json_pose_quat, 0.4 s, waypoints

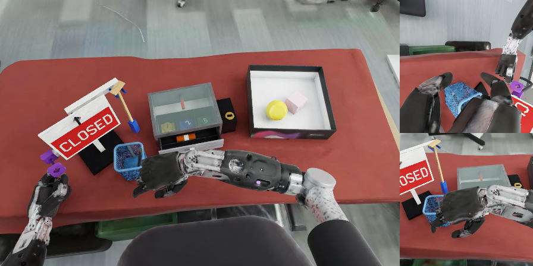R 275 98 142, -7 60 -80, 1 80 60, 46, tips 19 5 142, 22 74 146, 4 36 88, -12 31 84, -31 31 83. L 377 323 103, 54 -67 51, 82 55 -15, 2, tips 14 30 138, 12 57 142, 15 37 84, 30 31 80, 47 27 75. Camera 98 -6 766, 46 -7 -89, -16 -99 -1
{"right": {"position": [0.275, 0.098, 0.142], "rotation": [0.032, 0.006, -0.949, -0.315], "gripper": 0.046, "thumb": [0.019, 0.005, 0.142], "index": [0.022, 0.074, 0.146], "middle": [0.004, 0.036, 0.088], "ring": [-0.012, 0.031, 0.084], "little": [-0.031, 0.031, 0.083]}, "left": {"position": [0.377, 0.323, 0.103], "rotation": [0.746, 0.174, 0.466, -0.443], "gripper": 0.002, "thumb": [0.014, 0.030, 0.138], "index": [0.012, 0.057, 0.142], "middle": [0.015, 0.037, 0.084], "ring": [0.030, 0.031, 0.080], "little": [0.047, 0.027, 0.075]}}

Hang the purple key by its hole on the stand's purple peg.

{"right": {"position": [0.275, 0.099, 0.142], "rotation": [0.033, 0.006, -0.949, -0.315], "gripper": 0.053}, "left": {"position": [0.390, 0.329, 0.103], "rotation": [0.749, 0.171, 0.463, -0.441], "gripper": 0.000}}
